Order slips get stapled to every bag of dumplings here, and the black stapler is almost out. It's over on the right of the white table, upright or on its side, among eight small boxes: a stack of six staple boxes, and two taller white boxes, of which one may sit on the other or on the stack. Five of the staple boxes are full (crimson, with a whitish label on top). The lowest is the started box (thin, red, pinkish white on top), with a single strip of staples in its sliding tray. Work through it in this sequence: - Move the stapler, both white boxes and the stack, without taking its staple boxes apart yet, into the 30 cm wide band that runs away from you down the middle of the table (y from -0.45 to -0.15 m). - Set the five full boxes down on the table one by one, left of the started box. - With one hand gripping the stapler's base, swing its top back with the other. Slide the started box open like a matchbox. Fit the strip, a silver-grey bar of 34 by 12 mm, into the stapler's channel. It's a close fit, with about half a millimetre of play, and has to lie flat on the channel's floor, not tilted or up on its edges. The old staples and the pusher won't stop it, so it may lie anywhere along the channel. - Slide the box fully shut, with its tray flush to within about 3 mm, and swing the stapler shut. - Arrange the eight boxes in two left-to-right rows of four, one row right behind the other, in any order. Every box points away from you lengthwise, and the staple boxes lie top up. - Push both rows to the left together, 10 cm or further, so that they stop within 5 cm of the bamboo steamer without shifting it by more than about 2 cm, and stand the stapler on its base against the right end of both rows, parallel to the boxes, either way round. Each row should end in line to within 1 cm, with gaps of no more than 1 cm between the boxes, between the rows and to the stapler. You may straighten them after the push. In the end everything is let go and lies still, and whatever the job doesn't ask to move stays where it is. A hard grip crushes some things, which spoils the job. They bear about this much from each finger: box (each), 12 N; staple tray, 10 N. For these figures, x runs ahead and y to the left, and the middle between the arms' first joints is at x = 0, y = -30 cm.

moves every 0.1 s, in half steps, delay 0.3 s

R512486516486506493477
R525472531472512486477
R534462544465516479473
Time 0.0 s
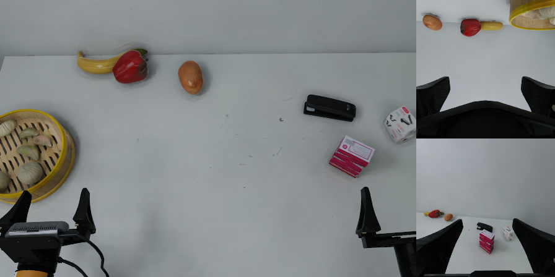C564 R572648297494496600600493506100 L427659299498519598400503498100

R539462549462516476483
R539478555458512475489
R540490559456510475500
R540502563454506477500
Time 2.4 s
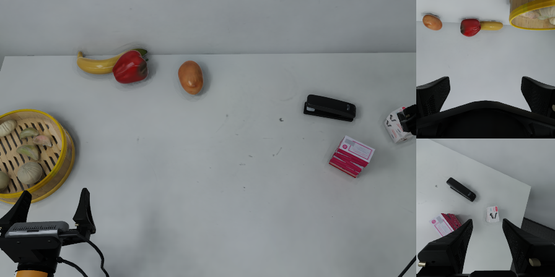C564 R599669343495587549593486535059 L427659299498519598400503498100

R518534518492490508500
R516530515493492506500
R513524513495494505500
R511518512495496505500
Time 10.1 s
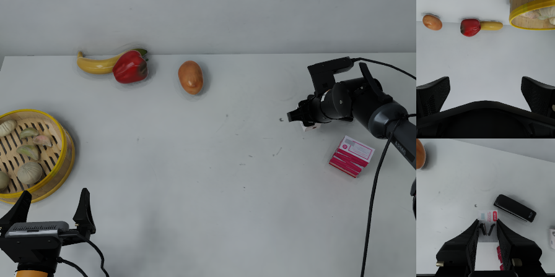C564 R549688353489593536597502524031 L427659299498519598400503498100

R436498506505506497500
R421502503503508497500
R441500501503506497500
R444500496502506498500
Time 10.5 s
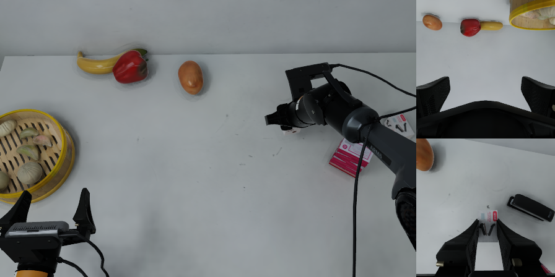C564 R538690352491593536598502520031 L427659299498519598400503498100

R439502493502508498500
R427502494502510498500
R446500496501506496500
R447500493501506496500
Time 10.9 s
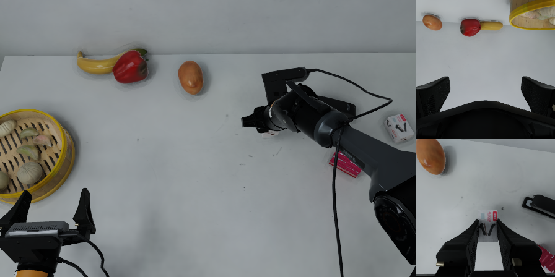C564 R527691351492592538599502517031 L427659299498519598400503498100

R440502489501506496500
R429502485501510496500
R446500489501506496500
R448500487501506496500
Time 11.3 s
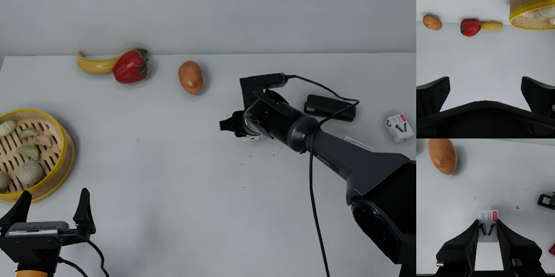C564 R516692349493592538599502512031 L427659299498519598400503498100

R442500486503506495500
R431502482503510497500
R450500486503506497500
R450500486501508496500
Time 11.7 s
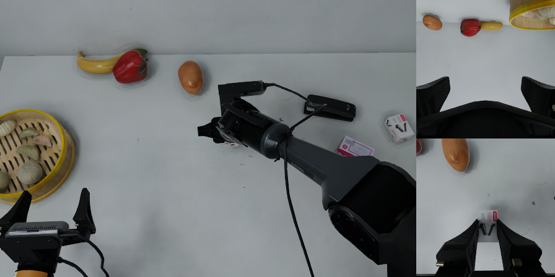C564 R504694346495592538600502509031 L427659299498519598400503498100

R444500486501508496500
R433500484503510495500
R449498484503506495500
R456502487503506495500
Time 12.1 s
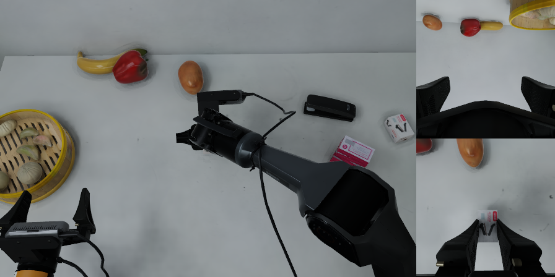C564 R493695343496592538600502505031 L427659299498519598400503498100

R459504491503506495500
R462504494503506495500
R466504493503506495500
R474500493503504495500
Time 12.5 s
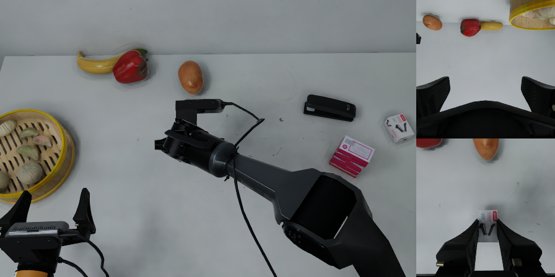C564 R483697339498592538600502501031 L427659299498519598400503498100

R487504499
R498508502
R503510505
R504510507
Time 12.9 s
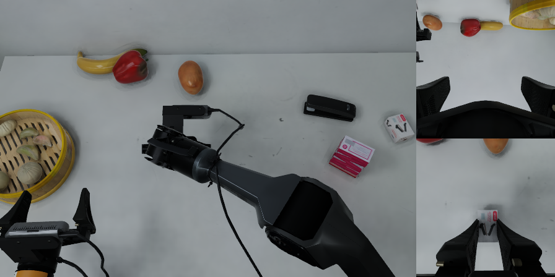C564 R477699337499592538600501498031 L427659299498519598400503498100

R503510505
R501512506
R501510506
R501504506
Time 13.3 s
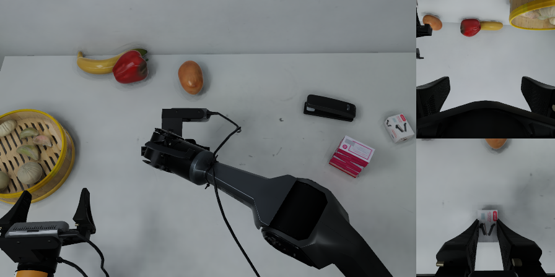C564 R477701337501593538600500497031 L427659299498519598400503498100

R501500506
R501500506
R501500506
R501498504
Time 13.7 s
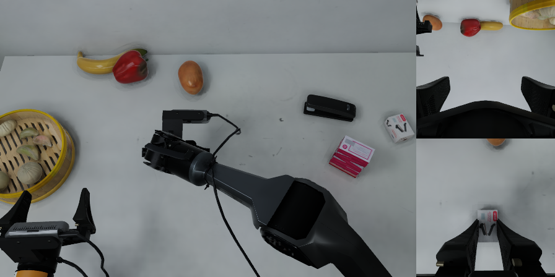C564 R477703337501593538600500497031 L427659299498519598400503498100

hold
hold
hold
hold
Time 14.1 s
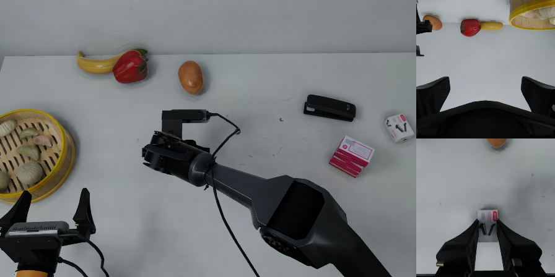C564 R477703337502592539600499498031 L427659299498519598400503498100

R500500500500500500513
R500500500500500500513
R500500500500500500507
hold
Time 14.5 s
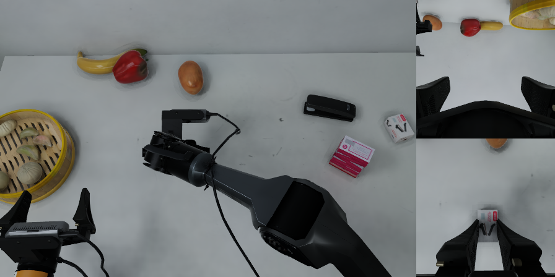C564 R477703337502592539600499498031 L427659299498519598400503498100

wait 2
R509460502498496500500
R515422505498492500500
R542426513498488500505
R568446520498488500505
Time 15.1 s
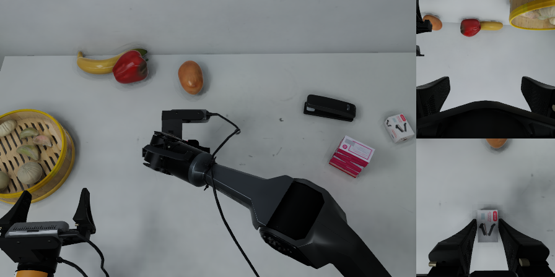C564 R477703337502592539600499498043 L427659299498519598400503498100

R588474526498490500500
R564492519496492501500
R558496520498492502505
R564494523498492502505
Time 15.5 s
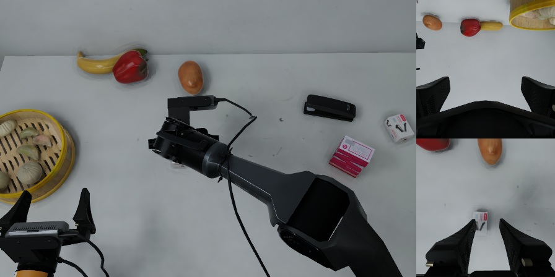C564 R484693339500592539600498504047 L427659299498519598400503498100

R575494523499490504500
R560494522499492504500
R560494522499492504500
R566494520498490502500
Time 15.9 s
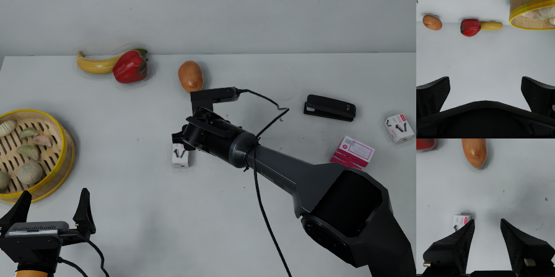C564 R495693343499592538600498509051 L427659299498519598400503498100

R572494521498488502500
R560494520499492504500
R561494517499492504507
R567494516501490504507
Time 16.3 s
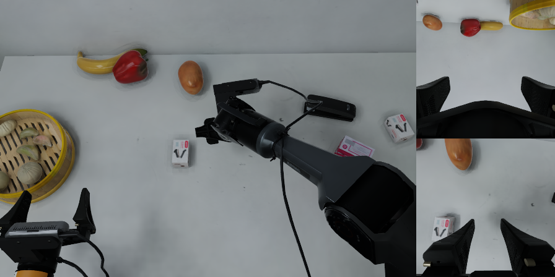C564 R507693347497593537599498514051 L427659299498519598400503498100

R576492518501488504500
R559492516501492504500
R560492513500492502500
R568494512500490502500
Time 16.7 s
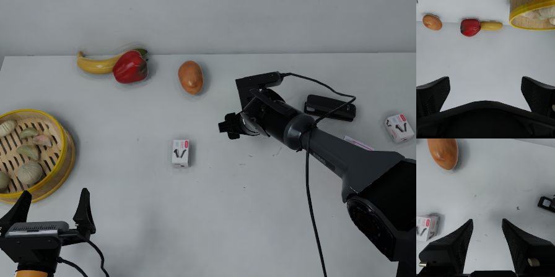C564 R518693349495593536598498519058 L427659299498519598400503498100

R578494510498488502500
R561494509501492504500
R561494509501492504500
R568492510501490504500
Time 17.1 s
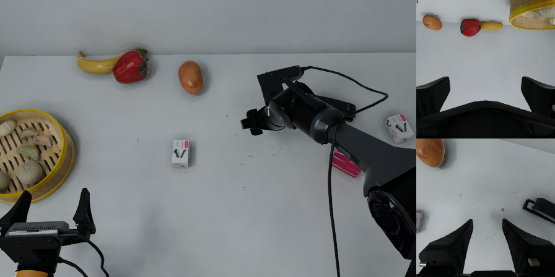C564 R530693352493594535597498524058 L427659299498519598400503498100

R580492511500488502500
R561492509501492504500
R561494507501492504500
R569494507503490503500
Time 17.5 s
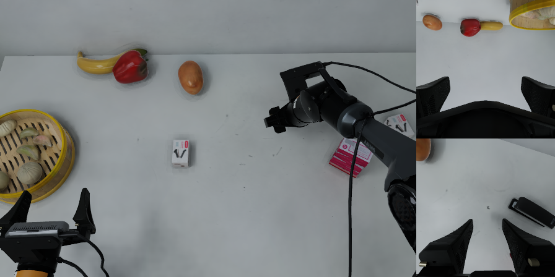C564 R542693353491594533596499529058 L427659299498520598400503498100

R579494507502488502500
R563492507502492502500
R562492503502492502500
R569492499500492502500
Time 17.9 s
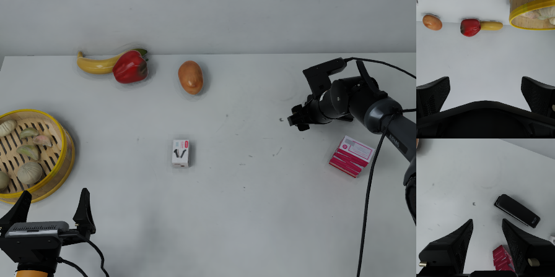C564 R553693354488594531594500535058 L427659299498520598400503498100

R579494497498488502500
R562496495498492502500
R560494495499492504500
R569492495499490504500
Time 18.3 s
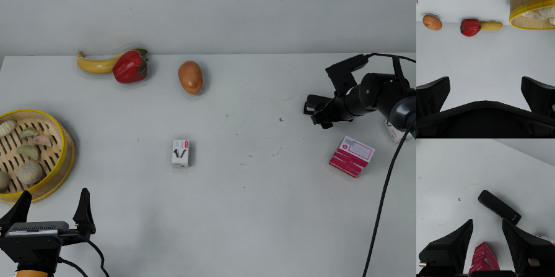C564 R565692355487594532592499539058 L427659299498520598400503498100

R579492495498488502500
R560496495498492502500
R560498493498492502500
R566498494498490502500
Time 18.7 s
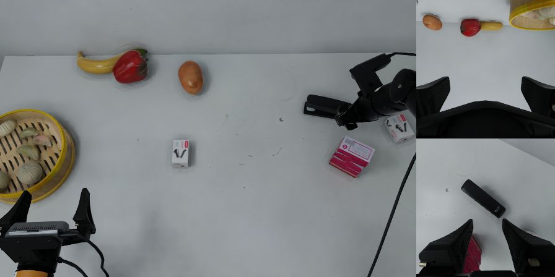C564 R577692354485594530590500544058 L427659299498520598400503498100

R574498494499488504500
R560496495501492504500
R550498493499492504500
R542496495499494504500
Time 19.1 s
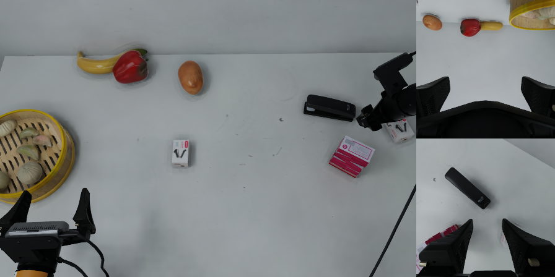C564 R589692354484594529587499549058 L427659299498520598400503498100

R538496496499494504500
R532496497499496504500
R526498496
R518498498501496504500
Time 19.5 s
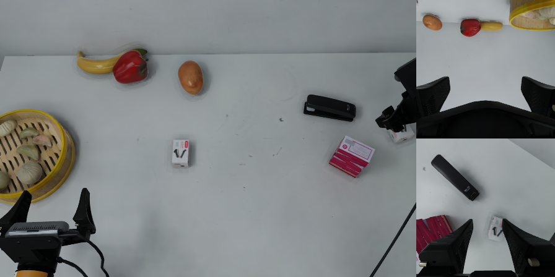C564 R599692353483595528585500552058 L427659299498520598400503498100

R516498499
R514496499
R514496499
R514496499499498504500
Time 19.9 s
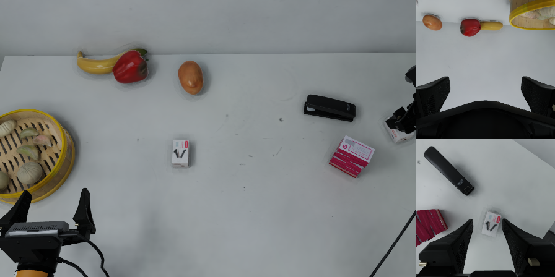C564 R604692352483595527584500554058 L427659299498520598400503498100

R508496500
R502496500
hold
hold
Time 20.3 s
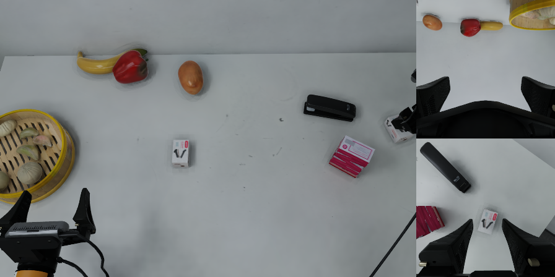C564 R606692352483595527583500555058 L427659299498520598400503498100

hold
R500504500501512504500
R502508500501526504500
R502516500501538504495
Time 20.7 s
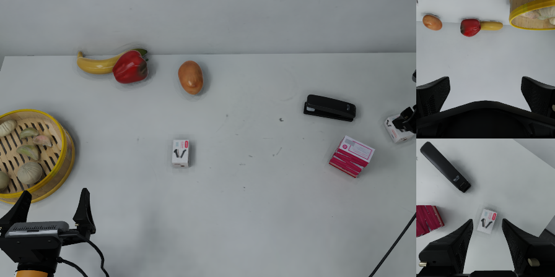C564 R607692352482595527583500556058 L427659299498520598400503498100

R502518500503542503495
R503520503504538499495
R503522503504532499500
R503520503503524497500
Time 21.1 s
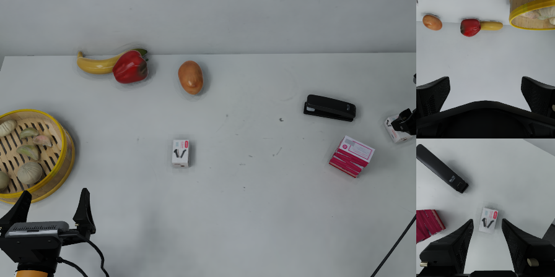C564 R607694351483595527589503545055 L427659299498520598400503498100

R503518503503514497500
R501516504503508497500
R501518504
R498520502
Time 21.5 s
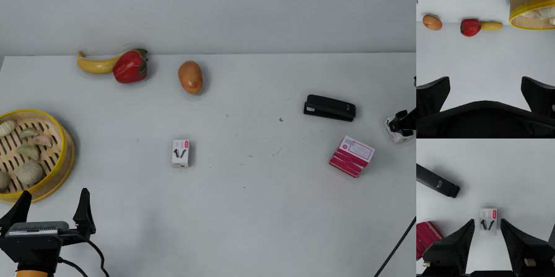C564 R607698351488595530596504528052 L427659299498520598400503498100

R498522500
R498520500
R497514503
R497508503
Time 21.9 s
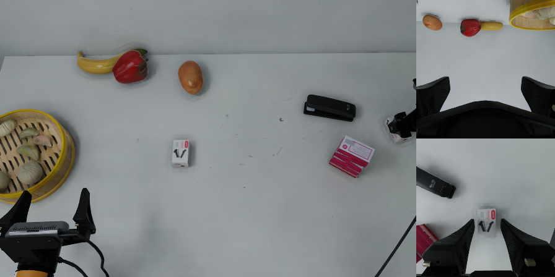C564 R608700351489594531596502526052 L427659299498520598400503498100

R497504503502500500495
R497504503502500500495
R497504503502500500495
R497504503502500500495
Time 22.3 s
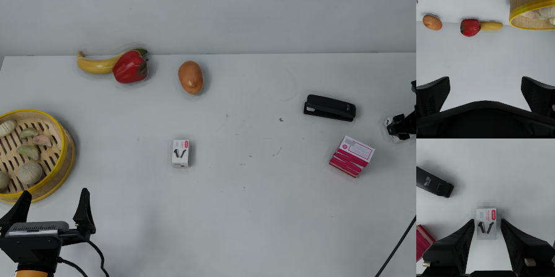C564 R608702351490595531596502526052 L427659299498520598400503498100

R496502501500500500495
R498502500500500500495
R498500500500500500495
R500500500500500500495
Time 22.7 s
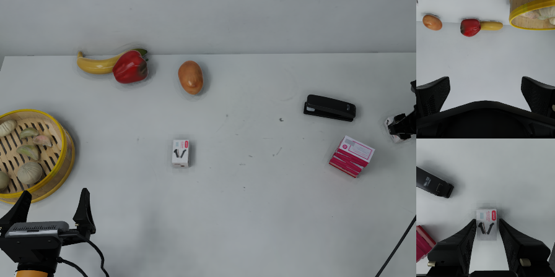C564 R608702351490594531596502527043 L427659299498520598400503498100

R500500500500500500495
R500500500500500500495
R500500500500500500495
hold
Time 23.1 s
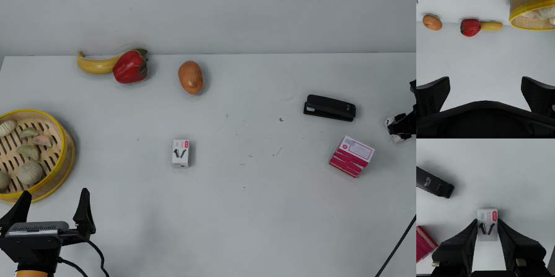C564 R607702351490594531596502527036 L427659299498520598400503498100

hold
hold
hold
hold
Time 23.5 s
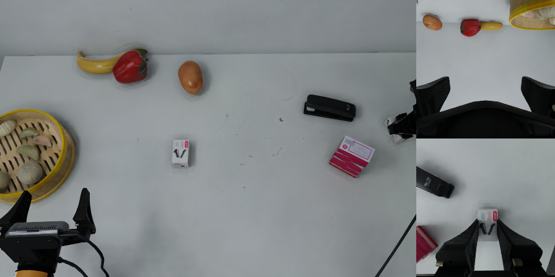C564 R607702351490594531596502527032 L427659299498520598400503498100

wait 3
R500460500500502500500
R500420500500504500500
R477394497500506500500
R454386496500506500500
R429422495
R419458495498504498500
R417482494498506498500
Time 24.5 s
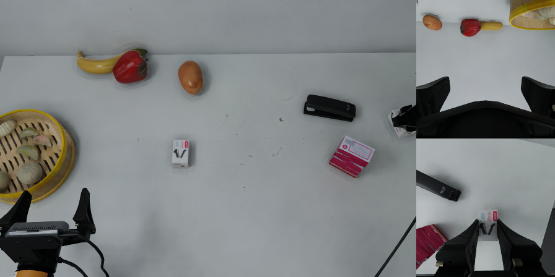C564 R607694352490594532597502524032 L427659299498520598400503498100

R443492492
R446492496
R438492499503504497500
R426492500503506497500
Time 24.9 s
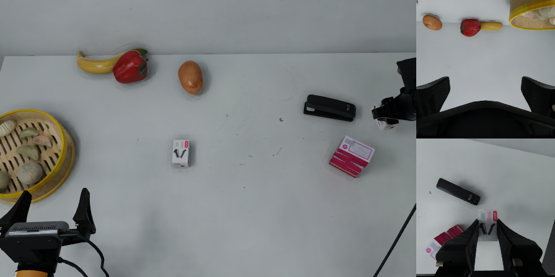C564 R591686351490595531598503522032 L427659299498520598400503498100

R443492500503504497500
R445492500503504497500
R438492499503504497500
R426494498503506497500
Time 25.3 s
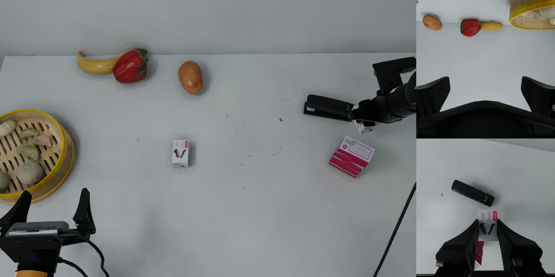C564 R580686350491595530598503520032 L427659299498520598400503498100

R443492500503504497500
R444492498505504497500
R438492495505504497500
R427494494503506497500
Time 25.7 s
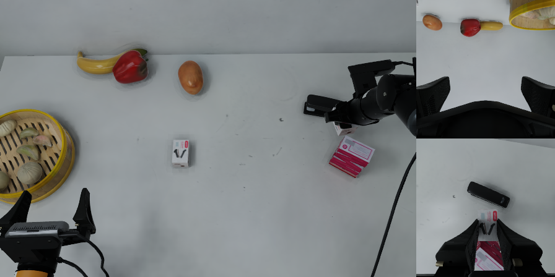C564 R568687349492595530598503518032 L427659299498520598400503498100

R444492496504506499500
R445492494504506499500
R439494491503506497500
R426496490503506497500
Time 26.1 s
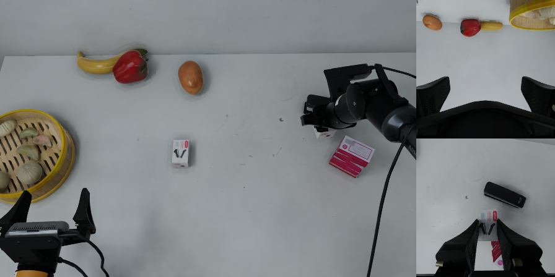C564 R557687348493595530599502516032 L427659299498520598400503498100

R443496492
R445498492
R439496491502504498500
R426496490502506498500
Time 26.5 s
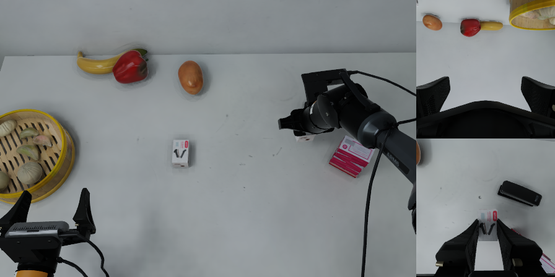C564 R545688345494595531599502513032 L427659299498520598400503498100

R445496492502506498500
R446496489502506498500
R440496487502506498500
R429496485502506498500
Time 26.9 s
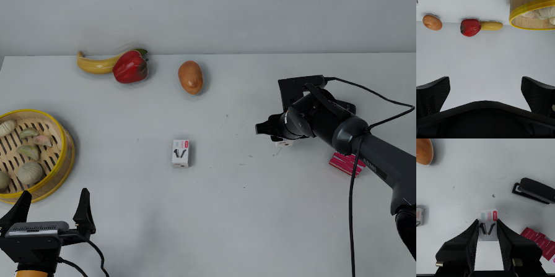C564 R534688343495595532599502511032 L427659299498520598400503498100

R446496489502506498500
R448496487501506496500
R441496482501506496500
R430496479501506496500
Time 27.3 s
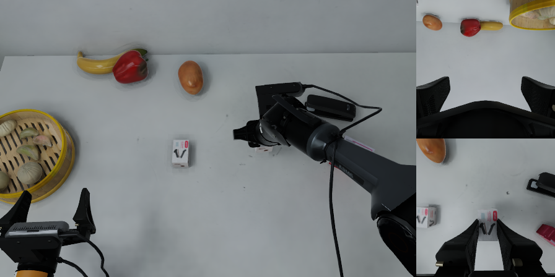C564 R522689340495595532600502509032 L427659299498520598400503498100

R448496485501506496500
R449496483501506496500
R444496479503506495500
R435496475503506497500
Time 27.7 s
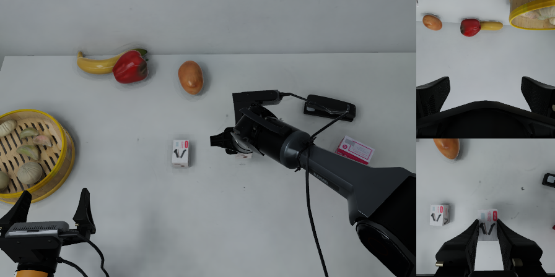C564 R512690337496595532600502507032 L427659299498520598400503498100

R451494480503506497500
R451494480502506498500
R444494477501506496500
R435494475503508495500
